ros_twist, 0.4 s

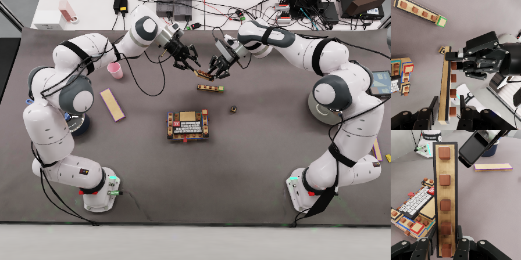R 508 -34 204, -41 69 -60, 86 51 -1, 31. L 502 37 292, -38 -71 -59, 39 -70 59, 34. Camera -154 26 1214, 34 1 -94, 1 -100 -1

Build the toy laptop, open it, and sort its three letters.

right_twist: {linear: {x: 0.001, y: -0.002, z: 0.000}, angular: {x: 0.00, y: 0.00, z: 0.00}}
right_gripper: {position: 0.000}
left_twist: {linear: {x: 0.029, y: 0.087, z: 0.070}, angular: {x: 0.08, y: -0.09, z: -0.02}}
left_gripper: {position: 0.034}
